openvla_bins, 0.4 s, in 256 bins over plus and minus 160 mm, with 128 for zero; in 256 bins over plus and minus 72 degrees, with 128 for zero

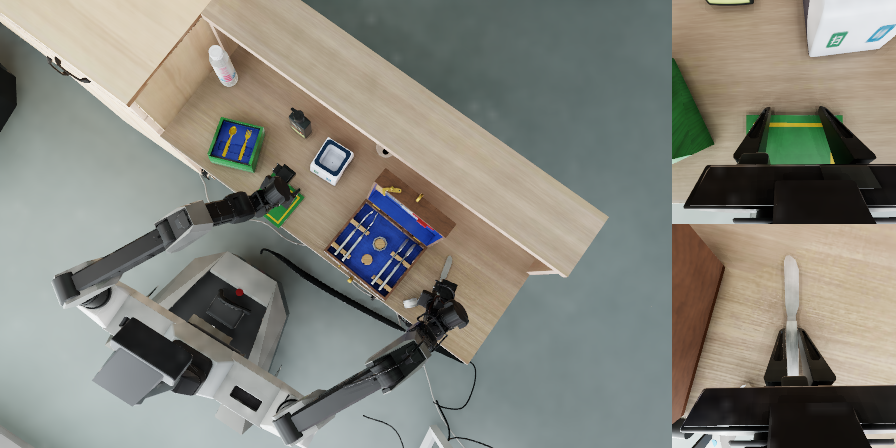R 306 191 1475, 27 -52 81, 92 38 -6, 15. L -142 -121 1509, 39 -43 82, 78 62 -5, 61. Camera 1499, 0 -12 -99

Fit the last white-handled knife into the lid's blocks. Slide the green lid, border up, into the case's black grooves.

124 135 78 139 161 91 0 118 142 127 119 122 128 150
